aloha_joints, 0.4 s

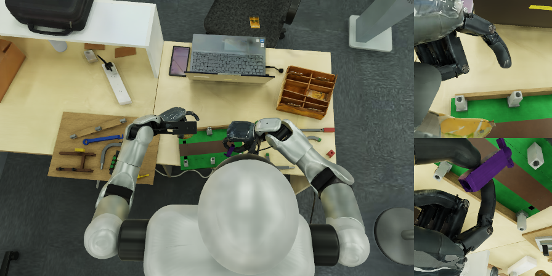R joints -53 -16 59 -72 47 28 -34, 345 -34 147, -26 28 -92, 28 94 21, 15, tips 29 113 123, 18 135 132, 2 107 74, -19 110 78, -39 109 74. L joints -34 11 -18 -84 -30 -48 0, 412 112 184, -28 -57 -77, -95 27 15, 59, tips 55 -100 121, 64 -166 128, 28 -105 67, 7 -114 72, -12 -119 68. Camera -21 46 1323, 33 1 -94, 3 -100 0
[-0.601, 0.201, -0.318, -1.466, -0.519, -0.834, -0.006, 0.61, 0.055, -0.100, 0.121, 0.064, -0.166, 0.128, 0.028, -0.105, 0.067, 0.007, -0.114, 0.072, -0.012, -0.119, 0.068, -0.932, -0.274, 1.021, -1.251, 0.825, 0.481, -0.594, 0.16, 0.029, 0.113, 0.123, 0.018, 0.135, 0.132, 0.002, 0.107, 0.074, -0.019, 0.110, 0.078, -0.039, 0.109, 0.074]

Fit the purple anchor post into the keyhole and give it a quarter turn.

[-0.604, 0.021, -0.138, -1.226, -0.307, -0.928, 0.211, 0.60, 0.055, -0.100, 0.121, 0.064, -0.166, 0.128, 0.028, -0.105, 0.067, 0.007, -0.114, 0.072, -0.012, -0.119, 0.068, -1.026, -0.330, 1.270, -1.248, 0.959, 0.276, -0.624, 0.00, 0.029, 0.113, 0.123, 0.018, 0.135, 0.132, 0.002, 0.107, 0.074, -0.019, 0.110, 0.078, -0.039, 0.109, 0.074]
